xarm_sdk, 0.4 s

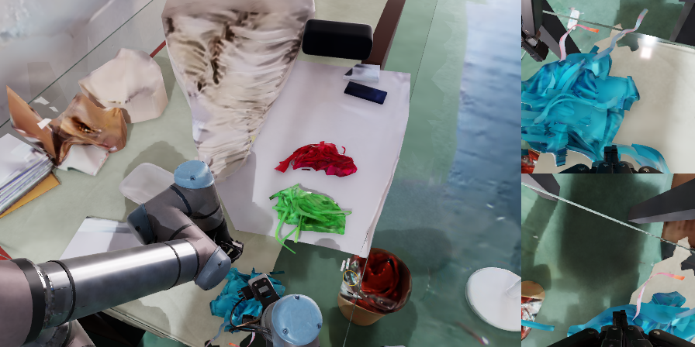R 250 17 50, 18 22 -96, -23 96 18, 0. L 357 155 51, -19 -22 -96, -23 96 -18, 0. Camera 7 -44 953, 59 17 -79, 28 -96 0
right.set_servo_cartesian([249.8, 16.9, 50.3, 169.3, 13.1, -169.0])
right.set_gripper_position(2)
left.set_servo_cartesian([357.2, 154.5, 51.4, -169.4, -13.6, -169.2])
left.set_gripper_position(0)

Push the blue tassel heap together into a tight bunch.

right.set_servo_cartesian([334.5, 5.6, 75.9, 172.5, 2.6, -167.9])
right.set_gripper_position(0)
left.set_servo_cartesian([277.0, 158.5, 76.9, -176.5, -7.3, -168.4])
